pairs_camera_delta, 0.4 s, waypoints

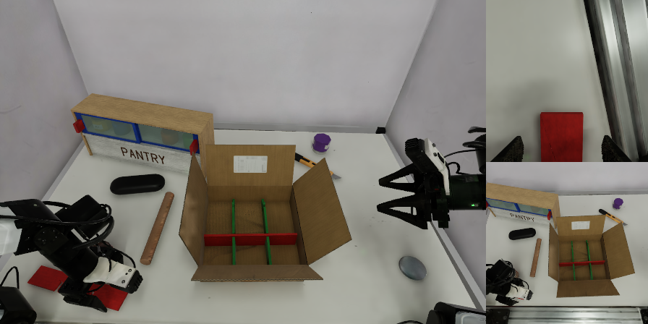R 260 59 545, -85 8 52, -36 62 -69, 63. L -280 278 638, 31 76 57, -25 64 -72, 67. Camera 678, 2 -74 -67

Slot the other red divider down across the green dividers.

R: position x=+0 y=+0 z=+0 rotation rx=+0.0 ry=-0.1 rz=+0.0 grip=+1 | L: position x=+3 y=+4 z=+11 rotation rx=+0.9 ry=+0.0 rz=-0.7 grip=+1
